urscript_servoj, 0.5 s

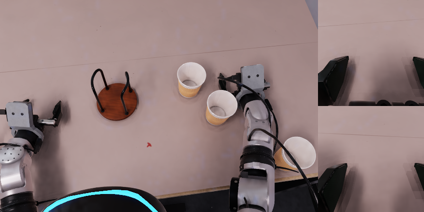R joints -38 -27 -15 44 10 9 17, 416 -303 18, 93 -3 -36, -2 -100 5, 82. L joints -27 27 11 18 -13 21 -21, 402 214 18, 92 -20 -34, -20 -98 2, 82. Camera 70 -41 678, 39 -6 -92, -14 -99 0
servoj([-0.6588, -0.4668, -0.2607, 0.7734, 0.1673, 0.1568, 0.2989]) # right
rq_move(0) # right
servoj([-0.4709, 0.4661, 0.1899, 0.3055, -0.2328, 0.3751, -0.3736]) # left
rq_move(0) # left

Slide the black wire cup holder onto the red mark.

servoj([-0.4701, 0.5773, 0.1490, 0.2575, -0.2653, 0.4162, -0.5816]) # left
rq_move(21) # left
